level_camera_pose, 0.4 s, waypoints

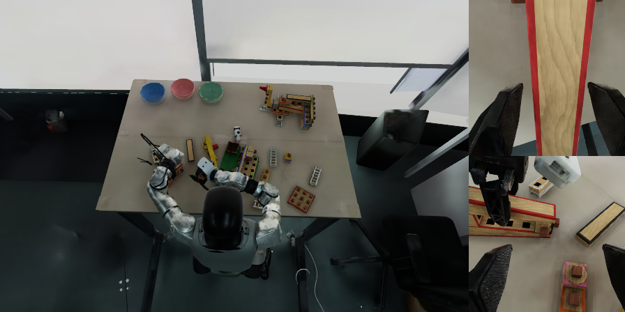R -146 1021 490, -77 42 48, 52 0 85, 74. L -275 1076 489, -8 99 -11, 83 1 -56, 53. Camera 1139, 2 88 48, 100 -2 0
R463755373423542548552500585074 L431769372492599489583501444053

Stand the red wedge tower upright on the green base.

R463755373423542548552500585076 L431771372493599489583500445013
